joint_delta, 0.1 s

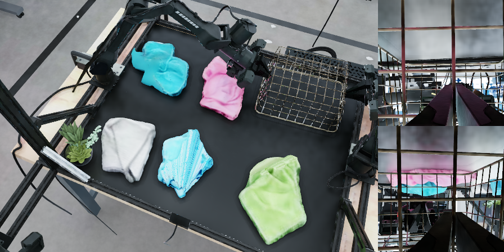R joints -102 107 53 -79 -55 40, 202 -358 104, -21 89 -42, -97 -23 -2, 3. L joints 23 124 80 11 16 -166, 181 -97 103, 5 -85 -52, 100 3 4, 2. Camera -595 -131 991, 47 20 -86, 39 -92 0

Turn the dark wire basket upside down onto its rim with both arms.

R501536504534514523497 L504529510511507482498
